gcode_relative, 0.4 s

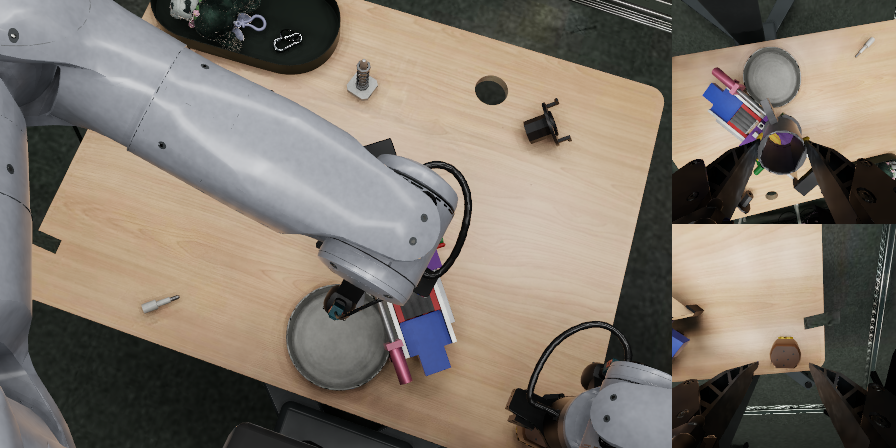R 177 -213 79, -1 0 -100, -13 -99 0, 60. L 282 53 184, 13 7 -99, 18 98 9, 51. Camera 93 23 937, 27 9 -96, 33 -95 0

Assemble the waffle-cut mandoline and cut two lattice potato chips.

T1 G91 G1 X0.0 Y0.0 Z0.0 A0.0 B0.0 C0.0 S60.6
T2 G91 G1 X18.5 Y-22.3 Z4.6 A-0.8 B-1.8 C15.7 S10.3
